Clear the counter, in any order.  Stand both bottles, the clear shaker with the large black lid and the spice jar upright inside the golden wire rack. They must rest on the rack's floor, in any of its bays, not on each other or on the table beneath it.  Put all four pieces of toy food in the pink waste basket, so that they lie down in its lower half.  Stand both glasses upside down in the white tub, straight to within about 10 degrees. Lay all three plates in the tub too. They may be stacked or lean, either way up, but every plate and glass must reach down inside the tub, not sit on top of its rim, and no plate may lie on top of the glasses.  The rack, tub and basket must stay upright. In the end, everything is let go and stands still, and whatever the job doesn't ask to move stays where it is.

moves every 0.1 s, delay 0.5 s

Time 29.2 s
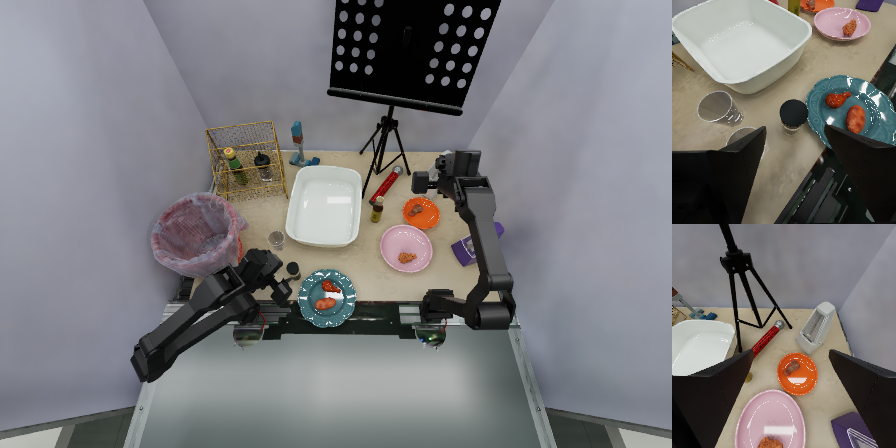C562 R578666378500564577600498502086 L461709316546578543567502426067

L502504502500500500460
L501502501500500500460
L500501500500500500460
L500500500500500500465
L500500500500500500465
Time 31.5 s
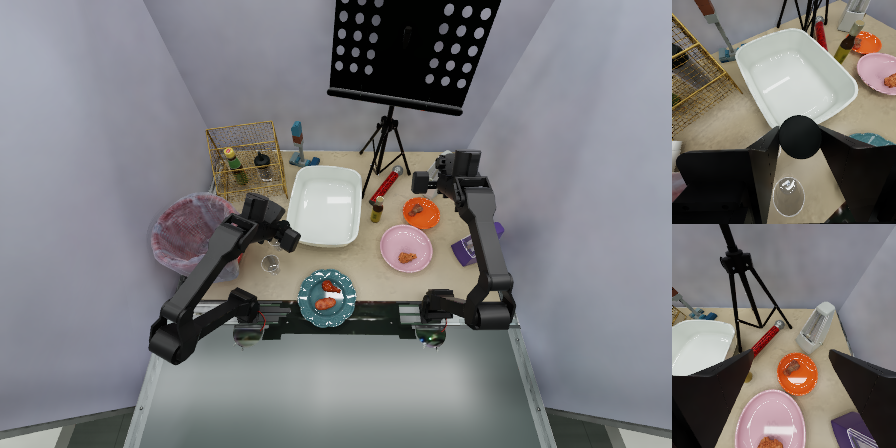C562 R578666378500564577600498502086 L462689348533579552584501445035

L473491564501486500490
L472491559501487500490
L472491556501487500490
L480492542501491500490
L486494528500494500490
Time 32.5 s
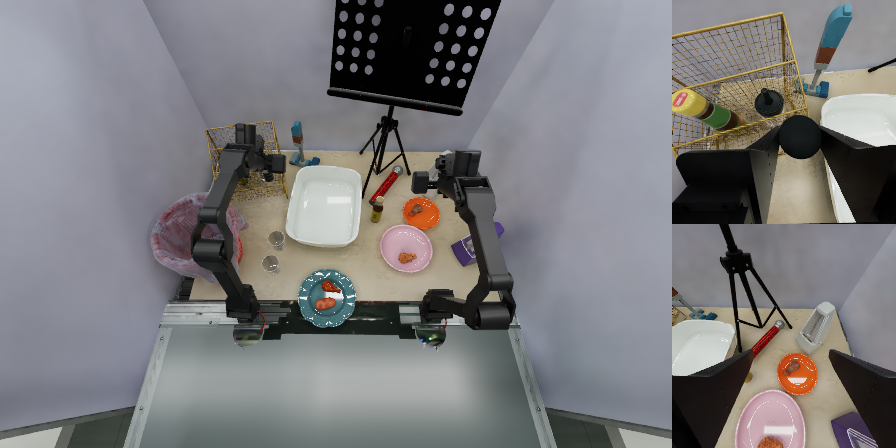C562 R578666378500564577600498502086 L438683411503578562600502492035

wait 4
L500513503501500499490
L499528505
L501542505
L500547503
L500541501
L500531501
L501518501
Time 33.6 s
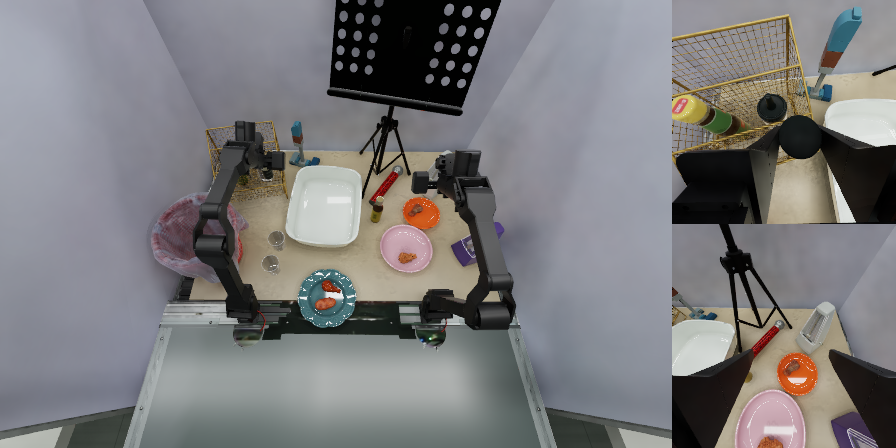C562 R578666378500564577600498502086 L437685413503578563600502493035

L500511500
L500505500
hold
L500500500500500500526
L500500500500500500526
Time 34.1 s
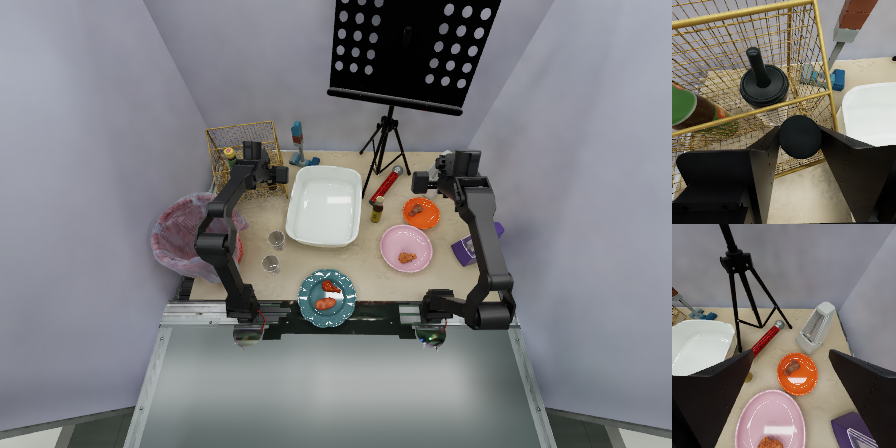C562 R578666378500564577600498502086 L437704414503578563600501494035

L500500500500500500525
hold
hold
hold
hold
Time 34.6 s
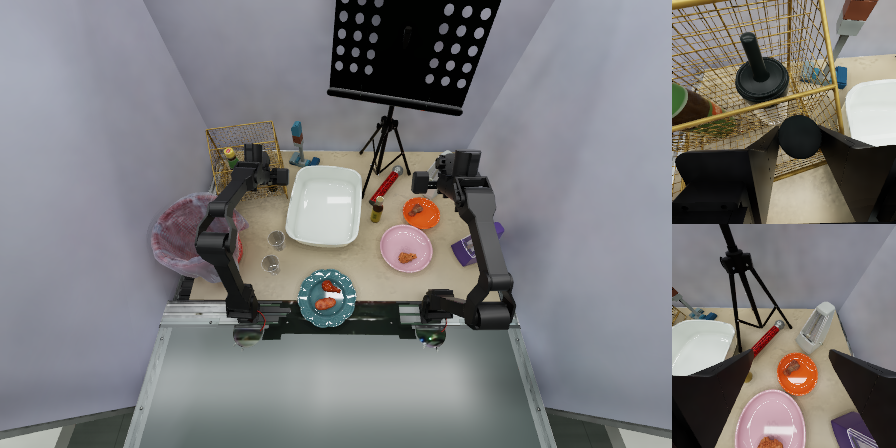C562 R578666378500564577600498502086 L437705414503578563600501494036

L505479498501501500500
L509457497501502500500
L522447494502505500500
L532450492503507500500
L541455489504509499500
L545455489504510499500
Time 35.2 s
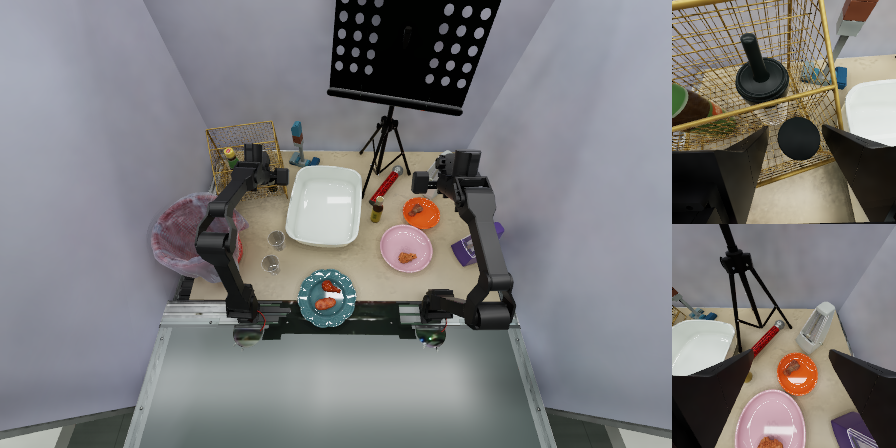C562 R578666378500564577600498502086 L437704414503578563600501493061

L548462488504511499500
L549468486505512499500
L551488484505512499500
L554501483505513498500
L557515481504513498500
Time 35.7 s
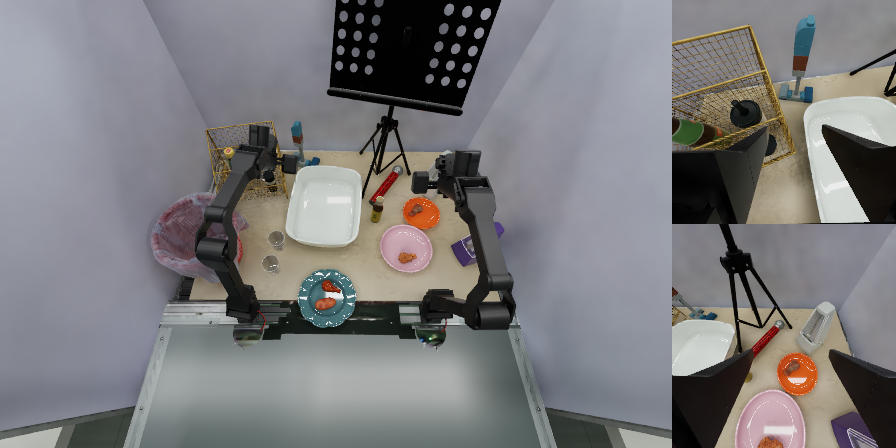C562 R578666378500564577600498502086 L452680411511575566598501482061

L557521480505513498500
L557523479505513498500
L558523479505513497500
L557522479505513497500
L557523478505513497500
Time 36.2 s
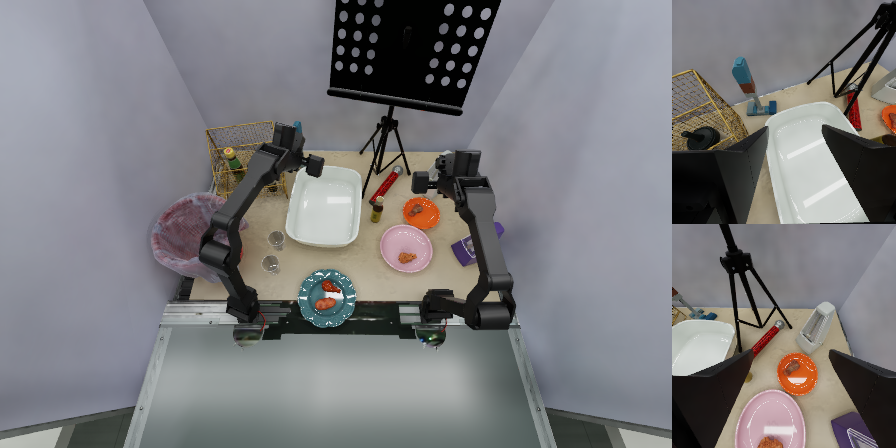C562 R578666378500564577600498502086 L475671404526569568593501464061

L557521475504513497500
L556521473504514497500
L552520474504513496500
L549519475504512496500
L535514481503508498500
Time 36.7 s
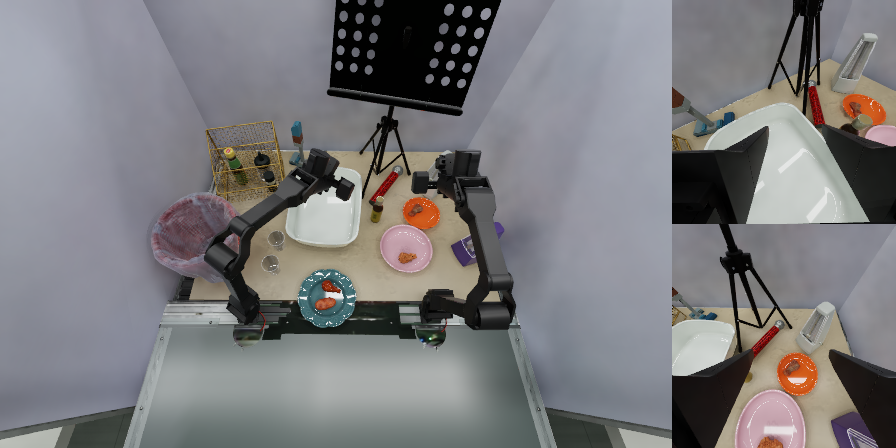C562 R578666378500564577600498502086 L507683392546561565581501441061

L524509488502505499500
L510504495
L503502498
hold
hold
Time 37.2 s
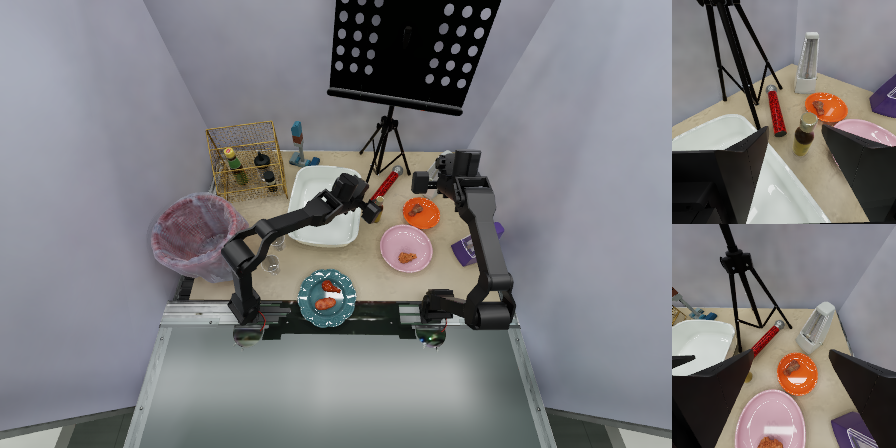C562 R578666378500564577600498502086 L533693379563553557567501426061

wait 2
L507510507
L515518513
L517518514500501500487
L515516511500501500487
L511510508500500499493
L507507505
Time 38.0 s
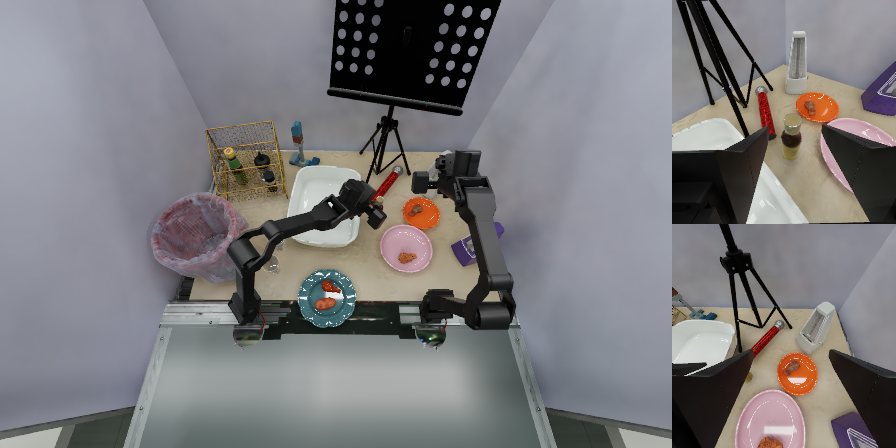C562 R578666378500564577600498502086 L537694376565552555564501423061

L504502502500500500460
L501501501500500500460
L501499500500500500469
L501501500500501500479
L501500500500501500479
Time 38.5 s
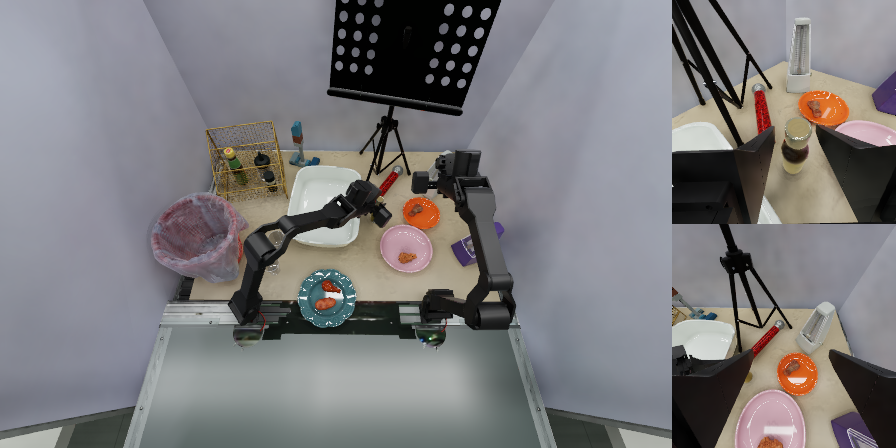C562 R578666378500564577600498502086 L544703382565552555564501423043

L501500499500500500479
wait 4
L498479500
L496457499
L485446499500498500490
L475445500500496499490
L459454501500493500490
L450458500500491500490
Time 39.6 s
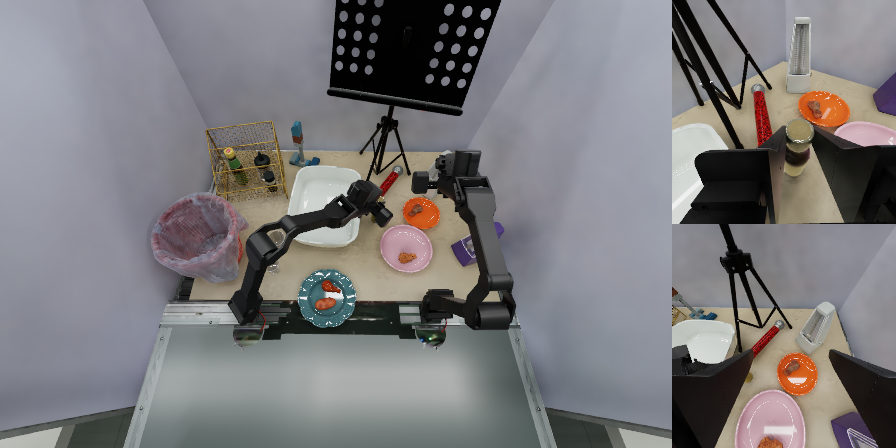C562 R578666378500564577600498502086 L545703383565552555564501423021

L445460500500489500490
L444460500500489499490
L445462500500488499490
L445463500500488500490
L442472503500487500490
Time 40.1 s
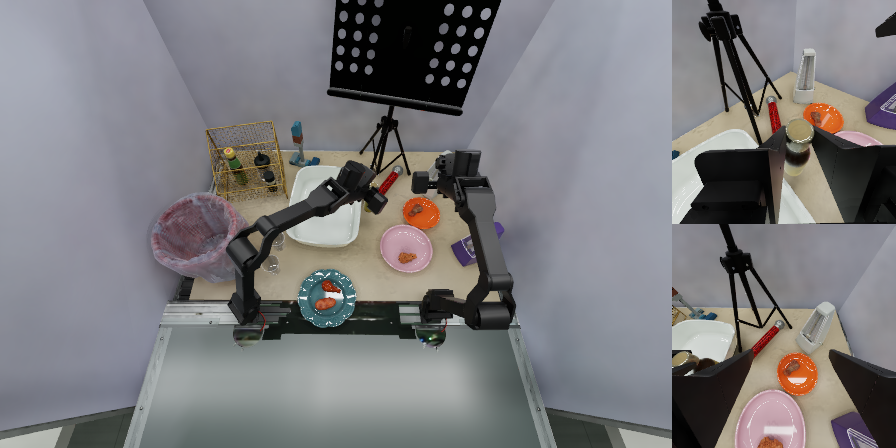C562 R578666378500564577600498502086 L535682383562553558568501426021

L440481504500486500490
L437496508500485500490
L436506509500484500490
L434512510500483500490
L435511510500482500490
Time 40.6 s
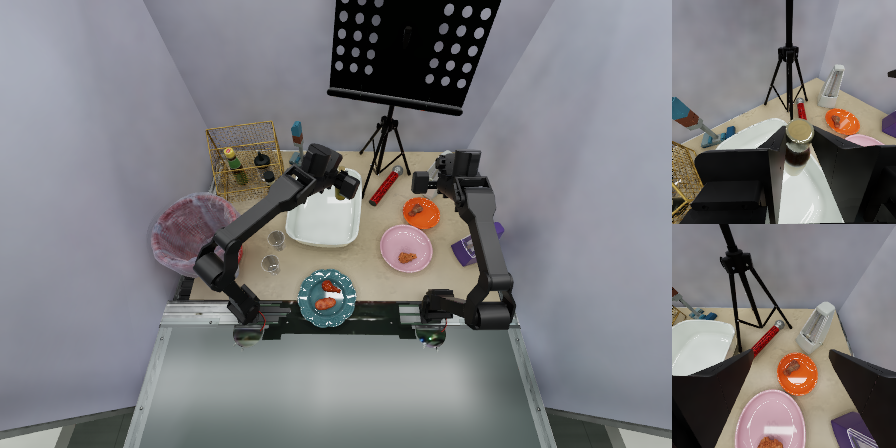C562 R578666378500564577600498502086 L508662384549553569581501441021

L434511510501482500490
L433510511501481500490
L435509514501481499490
L436508518501482500490
L437508522500483500490
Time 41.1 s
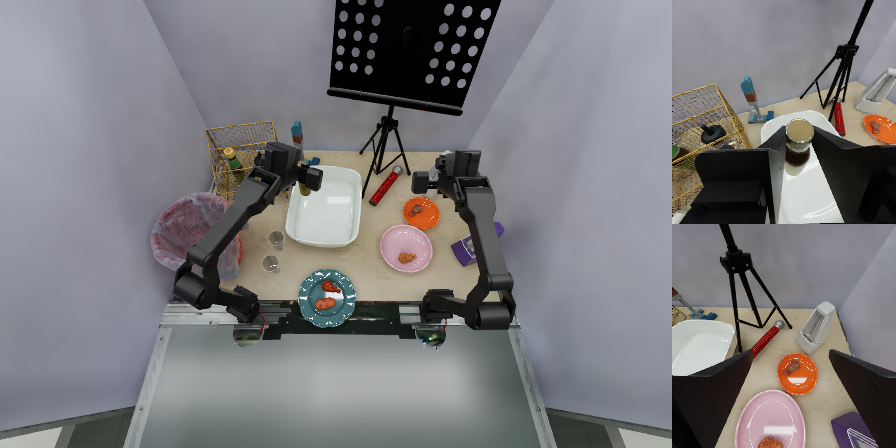C562 R578666378500564577600498502086 L472661388527554580595501468021

L438507525500483500490
L442506526501485500490
L445506525501486500490
L460503519501490500490
L473501513500493500490
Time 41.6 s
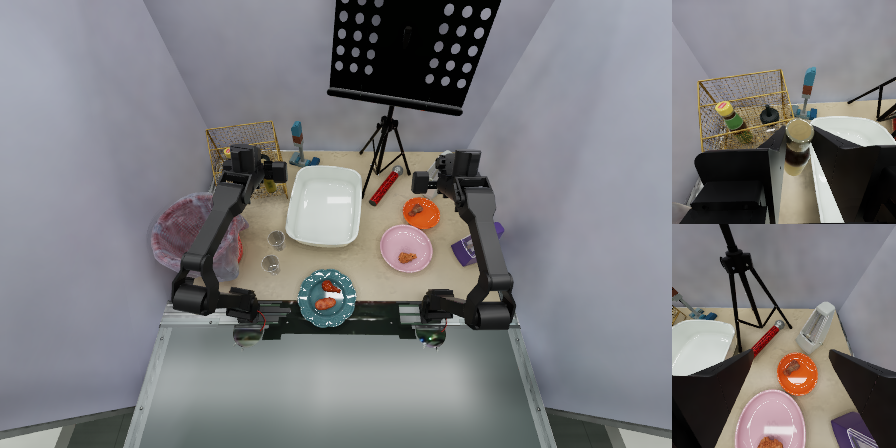C562 R578666378500564577600498502086 L442665395502553585600501497021

L488499506
L496498502
hold
hold
hold
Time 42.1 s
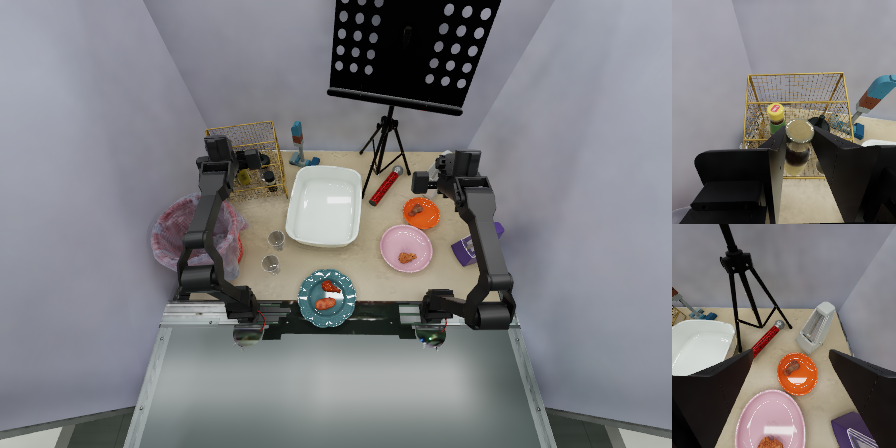C562 R578666378500564577600498502086 L414670407481553583598501522021

hold
hold
hold
hold
hold
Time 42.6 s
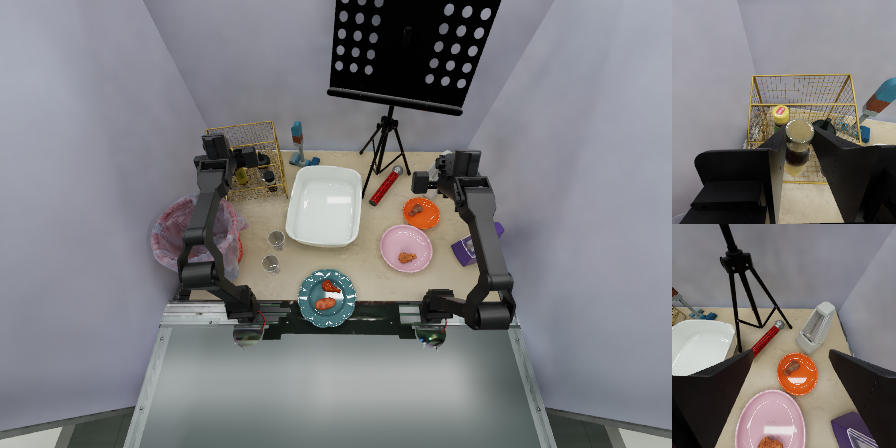C562 R578666378500564577600498502086 L411670409479553582597502524021

hold
L499513503
L497528506
L498542505
L499548503
L500541501
L501532501501500500490
L501518501
L500510500
L500504500
hold
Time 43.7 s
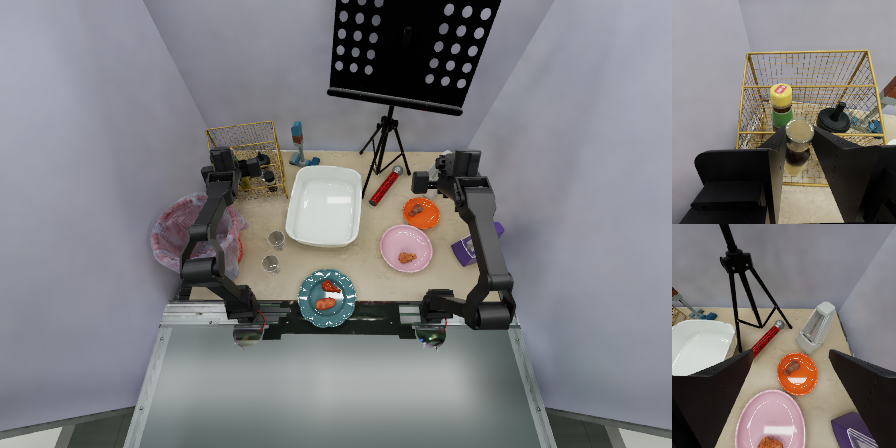C562 R578666378500564577600498502086 L410686410478553582597502525021

L500501500499500500526
L501500500499501500526
L501500500500501500524
hold
L500502500
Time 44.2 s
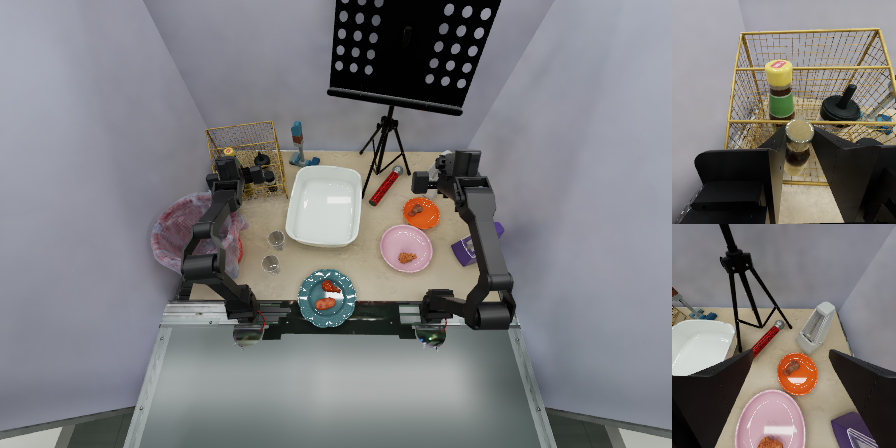C562 R578666378500564577600498502086 L410693410478552583597501525021

hold
hold
hold
hold
L504482494499501500500
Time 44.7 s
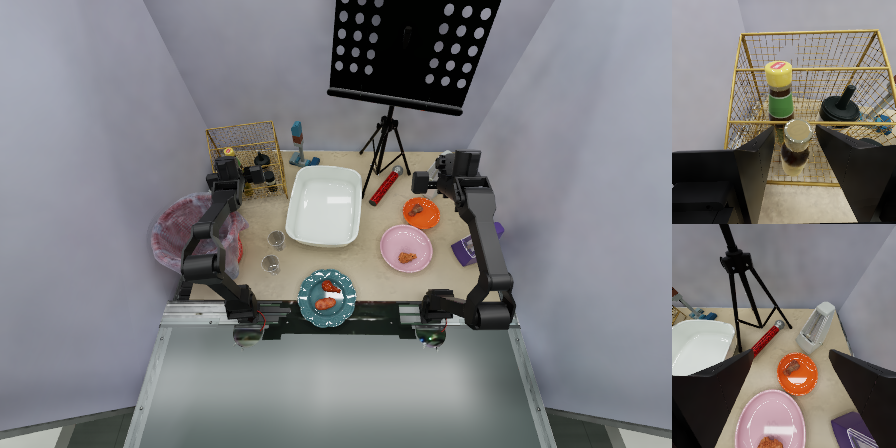C562 R578666378500564577600498502086 L410692410478552583597501524046

L508465488498502500500
L518465474496506500500
L525476463494510500500
L533488453492514500507
L535491448491515500507
L537492446491517500507
L536493446491518500500
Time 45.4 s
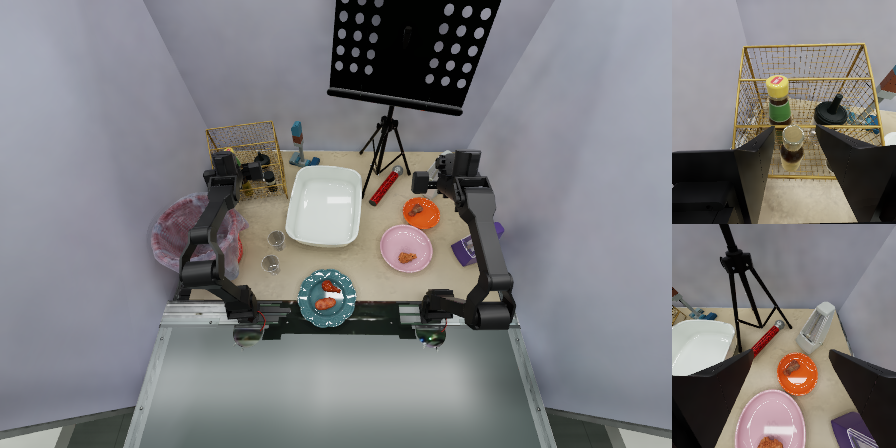C562 R578666378500564577600498502086 L413684407480553582597501522046

L536496446490518501505
L535500445490518502500
L533507444489518502500
L531514444488517503500
L531519444488519504500
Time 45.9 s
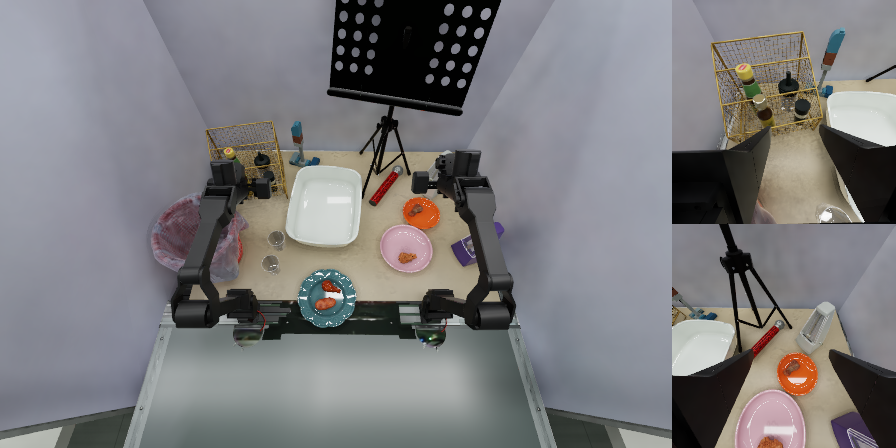C562 R578666378500564577600498502086 L428678385499564577600502500055

L529519444489520505500
L529520444489523506500
L530519444489526507500
L530522446490528508500
L530524447491529508500
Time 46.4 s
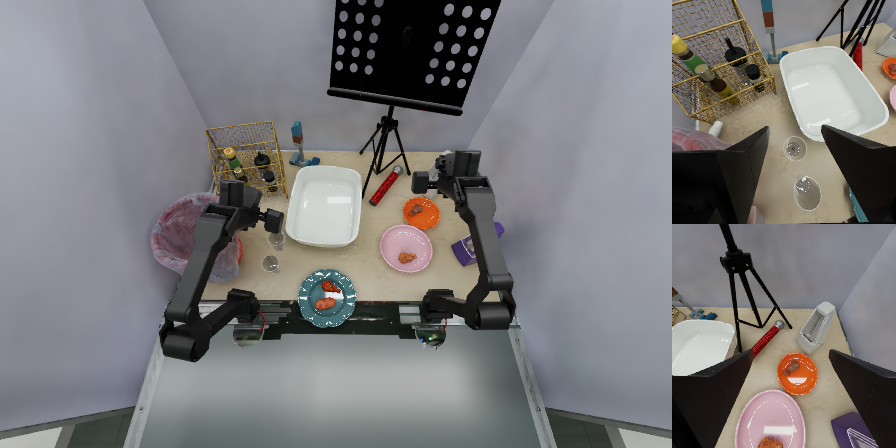C562 R578666378500564577600498502086 L447680354521578559594501465060

L530530452492527508500
L532534456493525508500
L533539459493522509500
L533541461494520509500
L531540464496517509500
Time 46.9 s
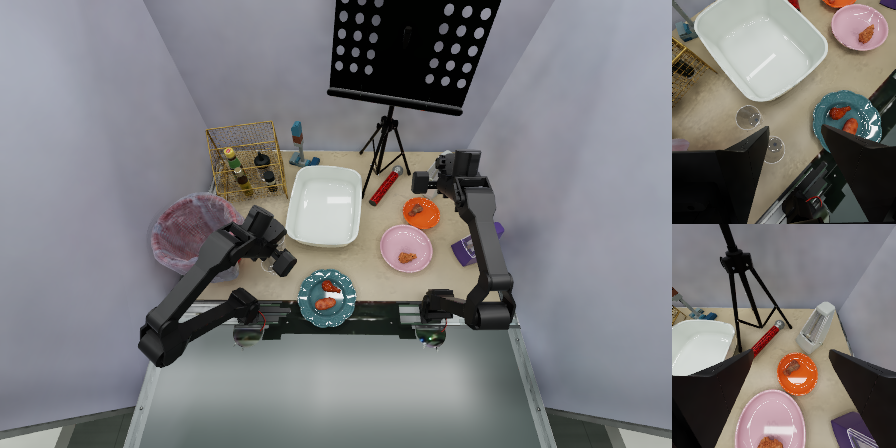C562 R578666378500564577600498502086 L463690325531590531569501428060

L530537466497514508500
L522526475498510506500
L515517484499506504500
L507508493499503502500
L502502498
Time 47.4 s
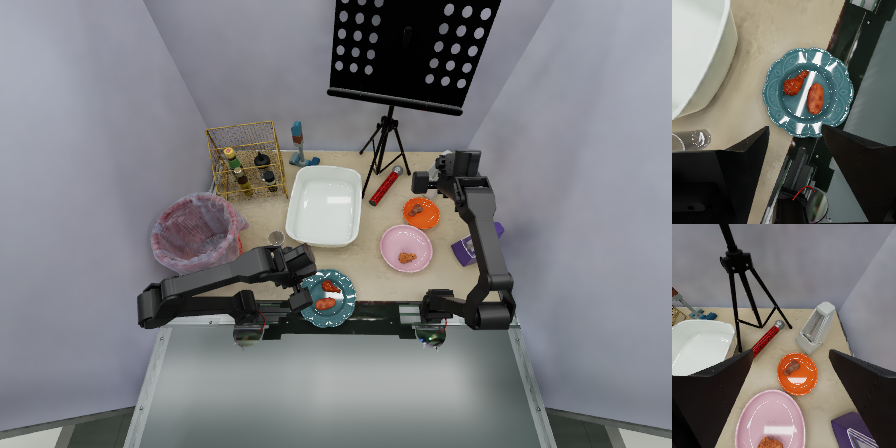C562 R578666378500564577600498502086 L477707304526596509537499407060

hold
hold
hold
L509513500500499499500
L517527501500498499500
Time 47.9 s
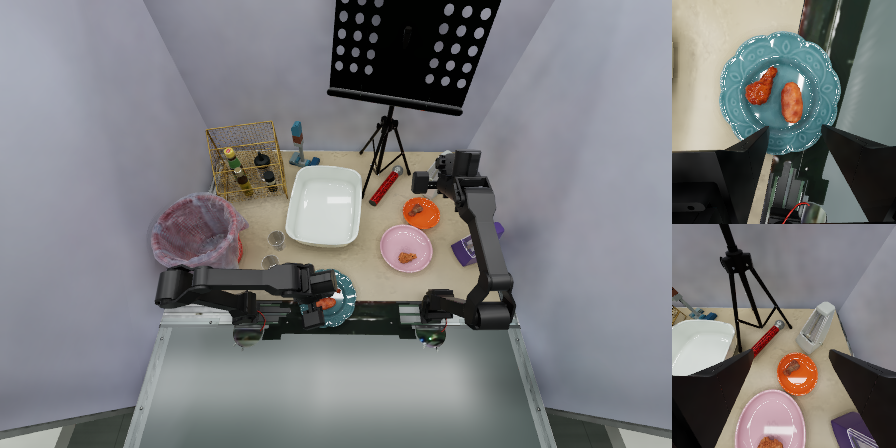C562 R578666378500564577600498502086 L486719293518598503522499402060

L517531501
L514526501500498500500
L508521501
L506516501
L503511501
L502508500
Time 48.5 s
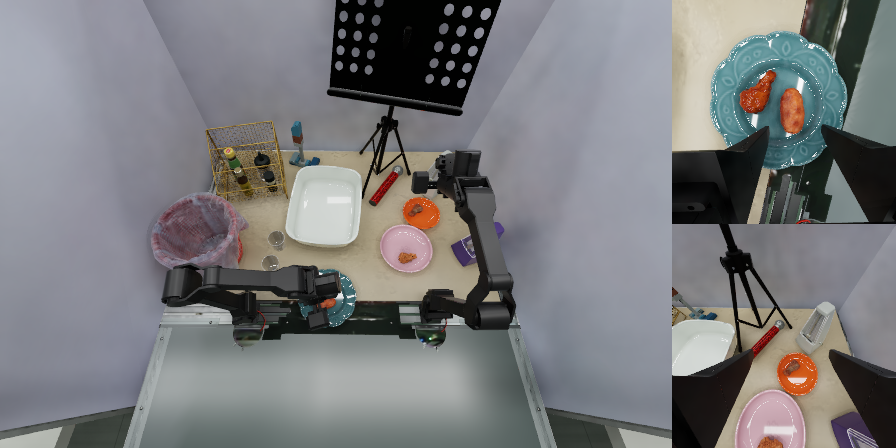C562 R578666378500564577600498502086 L489724293518598503523499403060

L501505501500500500482
L500503501500500500482
L500502500500500500494
hold
L500500500500500500460
